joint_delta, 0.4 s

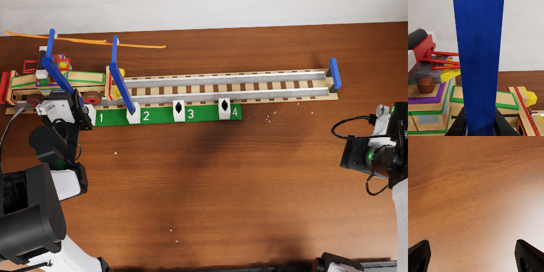R joints -18 68 63 -63 1 1, 250 -333 191, 36 -13 -92, -33 -94 0, 68. L joints 17 108 35 69 17 2, 458 338 149, 100 0 -8, 0 -100 0, 16. Camera 29 22 899, 37 -1 -93, -4 -100 0

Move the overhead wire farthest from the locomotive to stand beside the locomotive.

R500500500500500500501 L499526498490494507484
